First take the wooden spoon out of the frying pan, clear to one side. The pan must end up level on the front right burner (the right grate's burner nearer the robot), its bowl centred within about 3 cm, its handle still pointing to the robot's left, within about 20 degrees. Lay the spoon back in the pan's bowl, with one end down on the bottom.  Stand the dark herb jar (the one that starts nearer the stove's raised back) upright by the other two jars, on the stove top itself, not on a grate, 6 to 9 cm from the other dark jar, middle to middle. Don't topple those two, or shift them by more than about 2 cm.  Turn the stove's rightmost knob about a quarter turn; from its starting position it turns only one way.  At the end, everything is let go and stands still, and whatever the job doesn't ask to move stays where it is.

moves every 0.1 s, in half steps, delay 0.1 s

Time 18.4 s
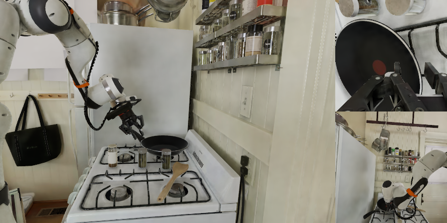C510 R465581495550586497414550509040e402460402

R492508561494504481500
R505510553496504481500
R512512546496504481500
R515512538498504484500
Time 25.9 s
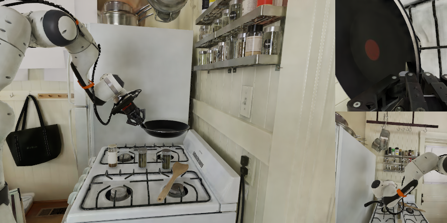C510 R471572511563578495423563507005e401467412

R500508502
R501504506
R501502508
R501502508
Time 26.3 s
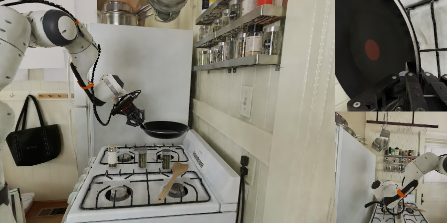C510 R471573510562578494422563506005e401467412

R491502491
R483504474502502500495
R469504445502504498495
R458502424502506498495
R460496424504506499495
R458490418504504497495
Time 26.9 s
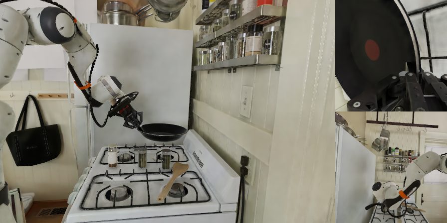C510 R467576504561578492422562507005e400465410

R459488414506504497495
R458488408507504495495
R465490427506502497495
R464490425506502497495
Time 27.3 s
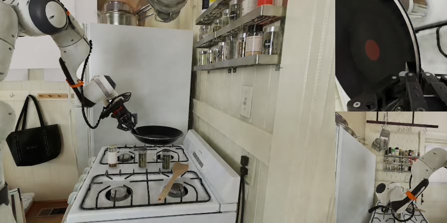C510 R461576493561579489422562509005e397459403

R462490422506502497495
R459492414507504495495
R465490429507502495495
R463490427507502495495
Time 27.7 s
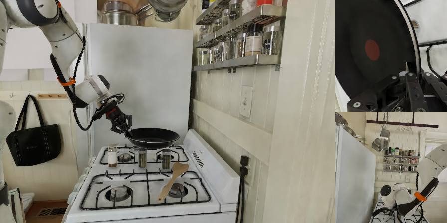C510 R456577482561579487422562511005e394455396

R462488424507502495495
R457490416507502495495
R464488433508502497495
R463488429508502497495
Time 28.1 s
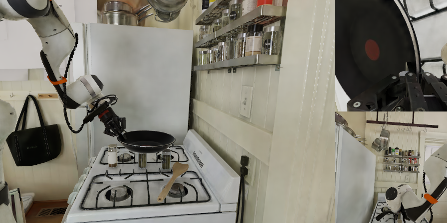C510 R451577471561578486423562512005e391451389

R461488426509502495495
R457488416507502495495
R462488433507502495495
R463486431507502495495
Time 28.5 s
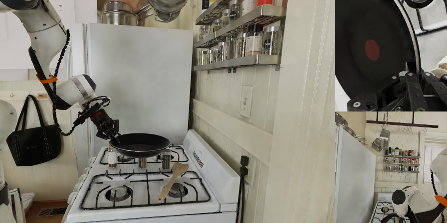C510 R445578461560578485423562514005e389449382

R461486426507504495495
R458486418507504495495
R465486431507504495495
R463488427506504497495
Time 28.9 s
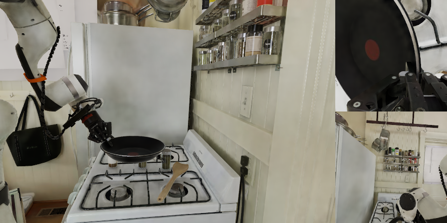C510 R440578450560578484423562515005e386447374

R460490422506506497495
R455494413506506497495
R463492431506506497495
R469516443506506497495
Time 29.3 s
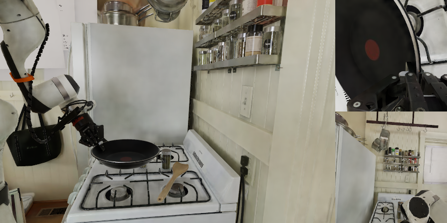C510 R434579440560578483423562517005e383446366

R476536454507506495495
R479554463506506497495
R485544478504504497495
R493544493504502497495
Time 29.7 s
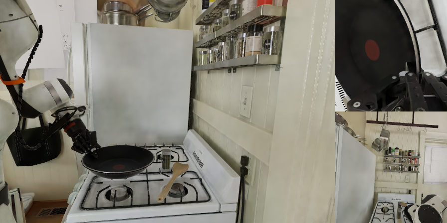C510 R430584432559578482424562520005e382446364

R499542504504500497495
R503544510504500497495
R505542509
R507536511
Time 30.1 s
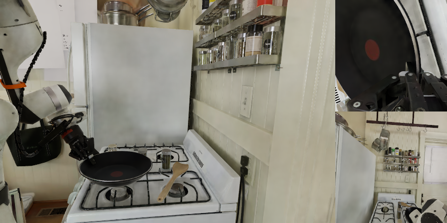C510 R429590430560578482424562520005e383446369

R508530513
R510524515
R510524515
R508522515
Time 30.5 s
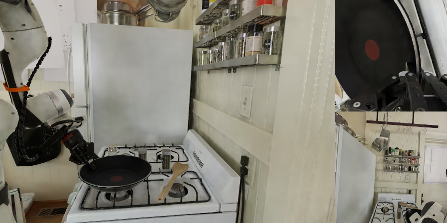C510 R429595430560578481424563520005e385447374

R508524513
R506518513
R507512511
R507510509
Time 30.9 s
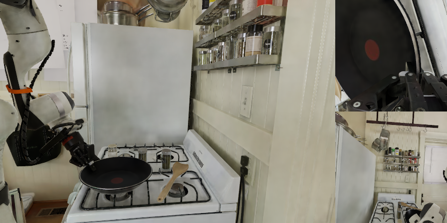C510 R429597430560578482425563520005e386447377

R505510509
R505510509
R505508509
R503508506
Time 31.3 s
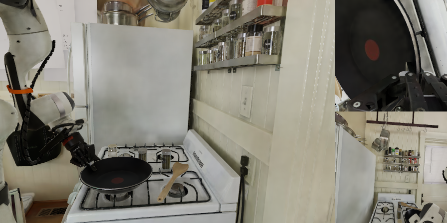C510 R429597431561577482425563520005e386447378

R501506504
R498506502
R496504501
R496504499
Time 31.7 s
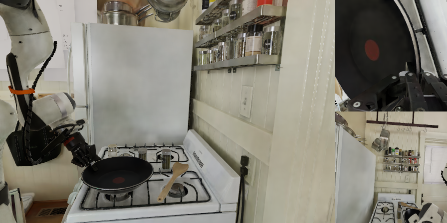C510 R430597432561577483426563521005e386448379

R496504499
R496504499500500502519
R496504499500500502519
R496504499500500502518
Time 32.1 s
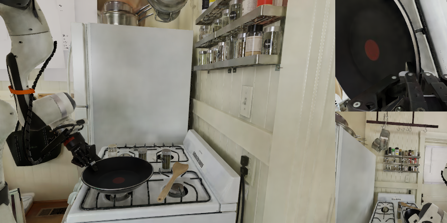C510 R430597432561577483426563521010e386448379

R499504496500500500509
R499504496
R499502496
R499502496
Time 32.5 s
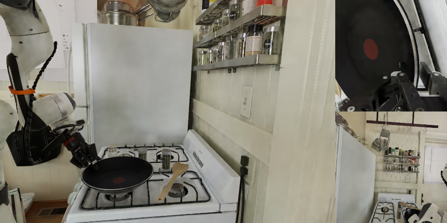C510 R430598432561578483425563521024e386448379

hold
hold
hold
hold
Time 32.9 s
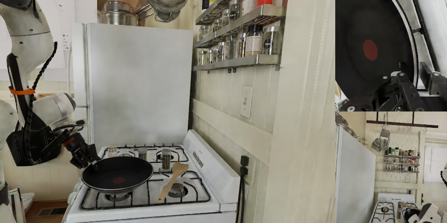C510 R430598432561578483425563521024e386448379

R471462506501500504500
R442424515503500508500
R454394514504500517540
R481370506506498519540
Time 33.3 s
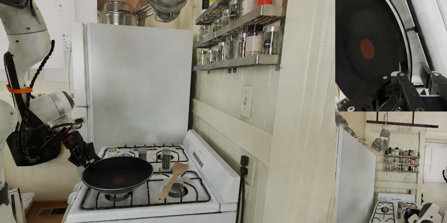C510 R427597433559579483424561523024e385447377

R530396490506498519540
R564434474505498521536
R555470467502500516527
R558494471502500518518
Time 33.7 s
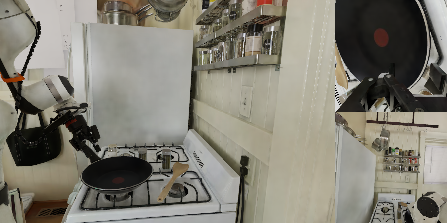C510 R430581436552584486420554526058e381446360

R563502480501498520509
R550502488502496516500
R562502490502496518500
R571502493504496519500
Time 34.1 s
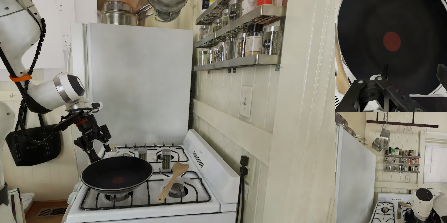C510 R439581433545588487416547528072e383446357

R561500498502496514500
R571502499502498516500
R576504502502498518500
R562504504502498516500
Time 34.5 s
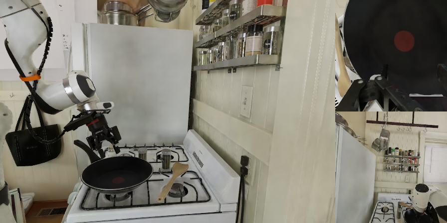C510 R449581431540591489413541528072e385446357

R572506501502498516500
R578506502504498519500
R562506504502498516500
R572506503504498517500
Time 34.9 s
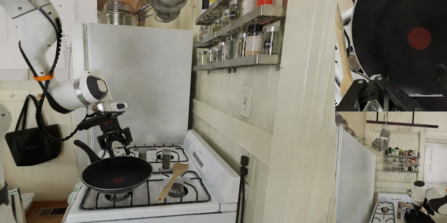C510 R459582430533594491411534530072e389446361

R580506503504498519500
R564506504504496515500
R576504502504496515500
R582506503504496517500
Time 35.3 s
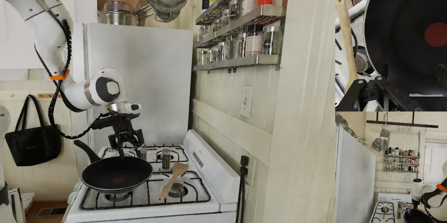C510 R469582429526596493409527531072e393446365

R566504505502498514500
R578504504502498514500
R584506503504496515500
R568506503502496512500
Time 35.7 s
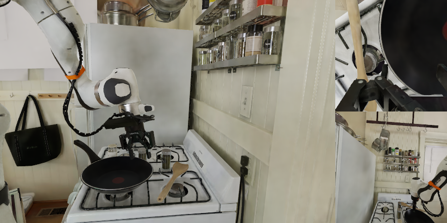C510 R478583429520598495408520532072e397447370

R579506500502496514500
R583506501502496516500
R566504503502496516500
R568504501502496516500
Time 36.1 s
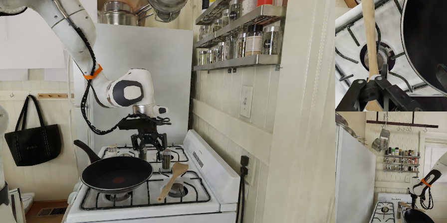C510 R489583428514599497407514533072e402450376

R564504502502496516500
R560502504502496516500
R545500508502496514500
R537500511502496512500
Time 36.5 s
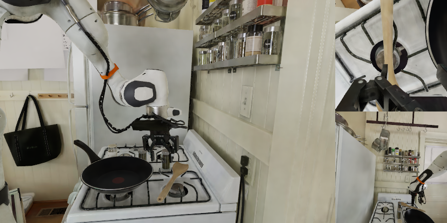C510 R498584427510600498406510533072e407452381

R528500514502496512500
R526500514502496512500
R524498513502496512500
R522498513505496511500
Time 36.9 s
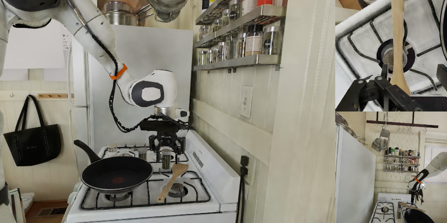C510 R504585426506600498406507534072e410454385

R519498513505496511500
R516498514505496511500
R516496514505496511500
R512496516505496511500
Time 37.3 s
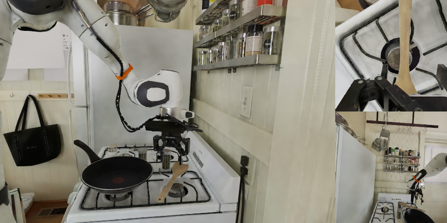C510 R507585426504600499406504534072e413456386

R506496515505494509500
R500496516503494508500
R496496516503494506500
R494494517503496506500
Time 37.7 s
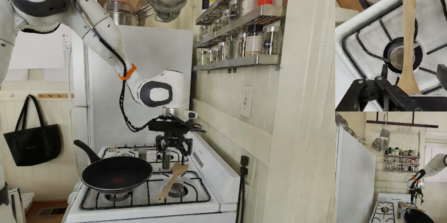C510 R509585426503600498406503534072e414457387

R494494515505496507500
R496494514503496504500
R499496508
hold
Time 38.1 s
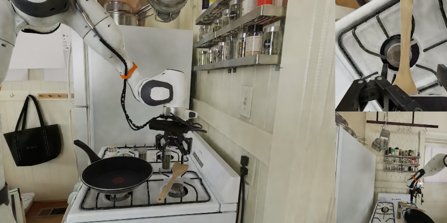C510 R509584427501600500405501532072e414457387

hold
hold
hold
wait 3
R502530498500500500476
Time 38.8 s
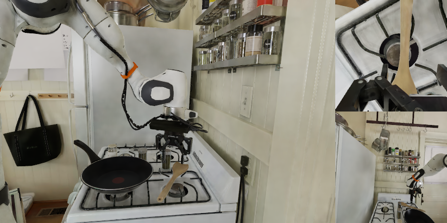C510 R509584428500600500405500532072e415457388

R503560496500500500476
R504572497500500500479
R508582497500500498489
R512584498
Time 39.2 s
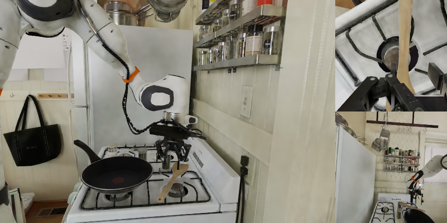C510 R508591427498600500405498532049e417459390

R512572498
R514560500
R514538502
R514518504501500494500
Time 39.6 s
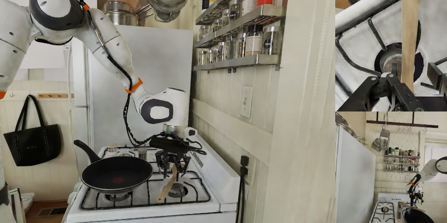C510 R507601427497600500405498532048e421463394

R514504504503500494500
R512498504503500494500
R512498502503500494500
R510500501501500494500
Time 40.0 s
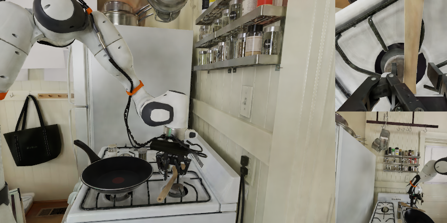C510 R508603427498600500405498532048e422465395

R506500501501500496460
R502502500500500498460
R498502498500500498460
R498502498500500498464
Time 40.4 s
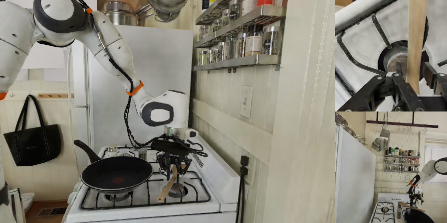C510 R510603427500600500405500532031e422465395

R496502497500500500474
R494502497500500500481
R494502497500500500481
R494502497500500500481
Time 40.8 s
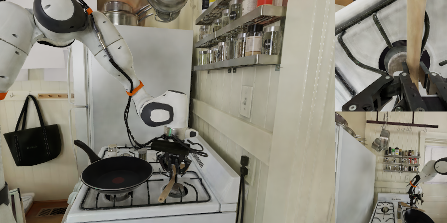C510 R510603427500600501405500532019e422464394

R494502497
R494502497
R494502497
R494502497
R494482497
R494462497
R494428497
R495396495
R489360492
R485336490
R453344478492492503490
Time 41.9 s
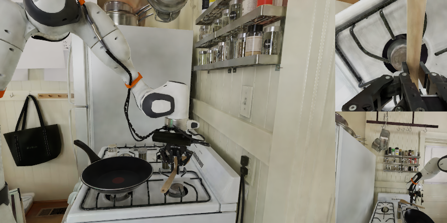C510 R511592428502600502405501531019e418460390

R424362464485482504490
R401416453483478504490
R388462445483478504490
R385494440483478504490
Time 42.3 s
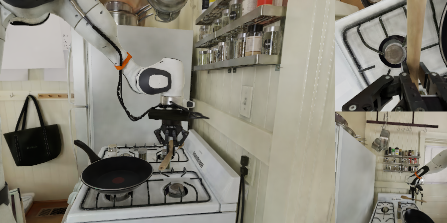C510 R505574425501600498402502521019e409453380

R410500450486486502490
R415500453488486500490
R417498455488484498490
R412500452488482498490
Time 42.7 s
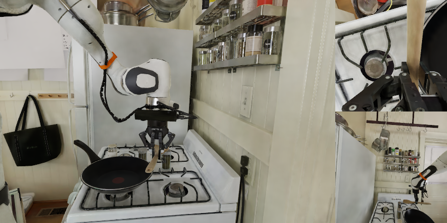C510 R491576418499600491400500510019e403449374

R428498462490486497490
R426498464492486497490
R422498462491484495490
R413502456491480495490
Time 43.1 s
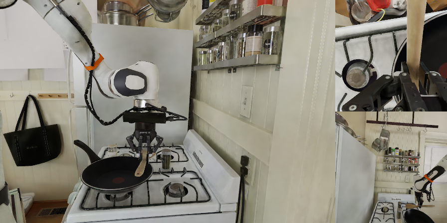C510 R482578413499599486400499501019e398448369

R430498467493486495490
R430506467493484495490
R434514467493484495490
R434520465491482495490
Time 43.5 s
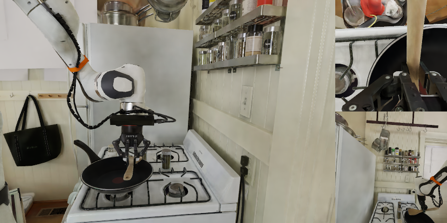C510 R470581408501598481401499489019e393446362

R449514473493488495490
R466518481495492495490
R481522487497494494490
R491524491497496494490
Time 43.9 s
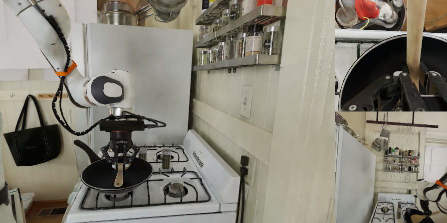C510 R463585404502597478402498481019e391446360

R495526491497498496490
R499524494497500496490
R503520494495500495490
R507518495495502495490
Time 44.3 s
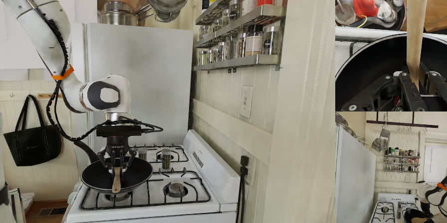C510 R460590403503597478403498478019e391446361

R508518497497502496490
R508518497497504496490
R508518497497504496490
R509512495497504496490
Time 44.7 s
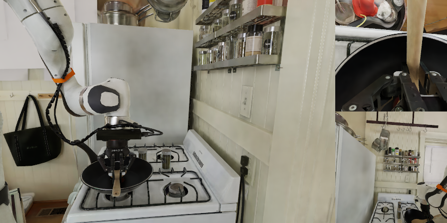C510 R460593403503597478403498477019e393446363

R511506495497504494490
R511500495497504494490
R509498495497504496490
R509498495497504496490
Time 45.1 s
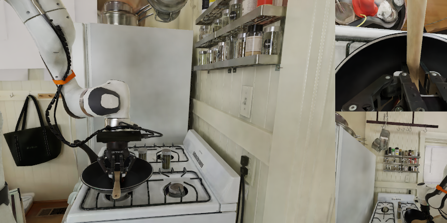C510 R460594403504597477403498477019e394446364

R509498495497504496490
R507498495
R506500497
R504500499
